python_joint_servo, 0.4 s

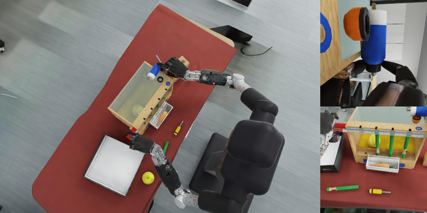R joints -40 -37 20 -84 63 27 -8, 536 -253 250, 99 -2 -14, 13 -3 99, 25, tips 19 14 141, 21 64 145, 4 36 87, -12 31 84, -31 30 83. L joints -41 15 -19 -90 -85 32 -26, 516 125 222, 85 -17 -50, 49 -9 87, 45, tips 13 8 141, 13 77 147, 15 37 84, 30 31 80, 47 27 75. Camera 324 192 1409, 10 -21 -97, -91 -42 0
right.servo_j([-0.697, -0.652, 0.341, -1.471, 1.102, 0.480, -0.135])
right.gripper.move(0.025)
right.move_thumb(0.019, 0.014, 0.141)
right.move_index(0.021, 0.064, 0.145)
right.move_middle(0.004, 0.036, 0.087)
right.move_ring(-0.012, 0.031, 0.084)
right.move_little(-0.031, 0.030, 0.083)
left.servo_j([-0.722, 0.260, -0.323, -1.573, -1.489, 0.561, -0.452])
left.gripper.move(0.045)
left.move_thumb(0.013, 0.008, 0.141)
left.move_index(0.013, 0.077, 0.147)
left.move_middle(0.015, 0.037, 0.084)
left.move_ring(0.030, 0.031, 0.080)
left.move_little(0.047, 0.027, 0.075)

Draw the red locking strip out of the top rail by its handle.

right.servo_j([-0.701, -0.651, 0.342, -1.467, 1.102, 0.480, -0.134])
right.gripper.move(0.074)
right.move_thumb(0.020, -0.001, 0.142)
right.move_index(0.023, 0.080, 0.147)
left.servo_j([-0.724, 0.259, -0.324, -1.572, -1.489, 0.561, -0.451])
left.gripper.move(0.000)
left.move_thumb(0.014, 0.022, 0.140)
left.move_index(0.012, 0.064, 0.144)
